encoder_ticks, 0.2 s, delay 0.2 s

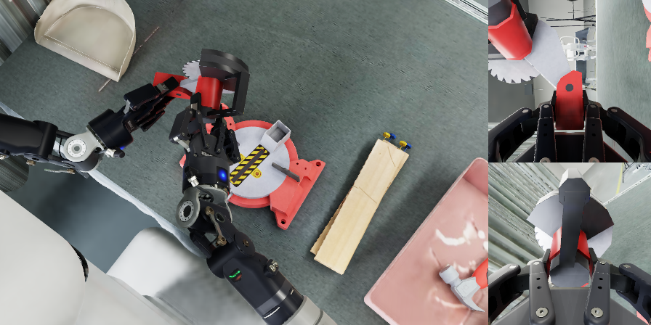R joints -32 -13 70 -110 -2 43 -21, 403 77 247, 80 58 -16, 30 -62 -73, 45. L joints -28 45 -82 -99 -141 28 -48, 417 171 173, 96 -29 -1, 0 3 -100, 33. Camera 138 -179 1102, 24 16 -96, 56 -83 0
1685,1895,2849,799,2025,2535,1808,45,1734,2565,1114,919,442,2363,1498,33

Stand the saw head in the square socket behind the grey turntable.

1684,1895,2849,799,2024,2535,1808,0,1734,2566,1114,923,443,2367,1507,50
